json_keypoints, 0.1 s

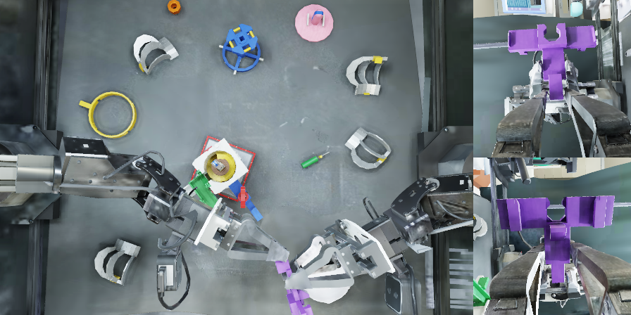R -138 -67 270, -51 86 -1, -1 0 100, 26. L -106 -51 269, -49 -87 0, 1 0 -100, 17. Camera -4 6 721, 6 0 -100, 0 -100 0
{"right": {"points": [-76.9, -170.3, 271.0, -137.3, -66.7, 247.3, -137.9, -66.8, 293.0]}, "left": {"points": [-47.0, 53.4, 269.4, -105.5, -51.2, 250.7, -106.0, -51.1, 287.2]}}

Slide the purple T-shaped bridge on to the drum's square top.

{"right": {"points": [-76.3, -174.5, 272.7, -136.6, -70.7, 263.0, -136.7, -70.8, 283.0]}, "left": {"points": [-48.8, 50.4, 269.1, -107.6, -54.2, 259.5, -107.7, -54.1, 279.5]}}
